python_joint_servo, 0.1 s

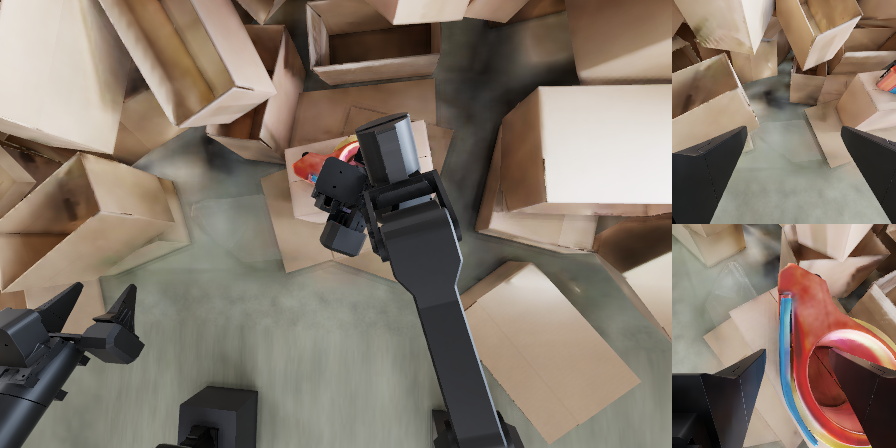R joints 16 134 134 -57 -25 -44, 527 -51 276, 35 54 -76, 90 -42 11, 58. L joints -1 70 74 -44 -1 1, 355 281 392, 77 1 -64, 0 -100 -2, 86. Camera 412 -138 780, 10 19 -98, 1 -98 -19
right.servo_j([0.278, 2.347, 2.341, -1.001, -0.445, -0.763])
right.gripper.move(0.058)
left.servo_j([-0.009, 1.226, 1.299, -0.764, -0.020, 0.012])
left.gripper.move(0.086)

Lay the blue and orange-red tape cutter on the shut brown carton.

right.servo_j([0.270, 2.311, 2.323, -1.019, -0.436, -0.766])
right.gripper.move(0.057)
